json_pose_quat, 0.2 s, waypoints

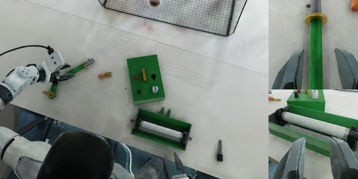R 134 -178 69, 86 50 -15, 50 -86 0, 27. L 304 244 37, 55 -49 -68, -66 -75 1, 34. Camera 83 -81 889, 26 10 -96, 33 -95 -1
{"right": {"position": [0.134, -0.178, 0.069], "rotation": [0.168, -0.733, -0.198, -0.629], "gripper": 0.027}, "left": {"position": [0.304, 0.244, 0.037], "rotation": [0.147, 0.857, -0.322, 0.374], "gripper": 0.034}}

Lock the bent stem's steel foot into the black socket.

{"right": {"position": [0.134, -0.177, 0.069], "rotation": [0.168, -0.733, -0.199, -0.629]}, "left": {"position": [0.313, 0.239, 0.026], "rotation": [0.140, 0.858, -0.324, 0.373], "gripper": 0.035}}
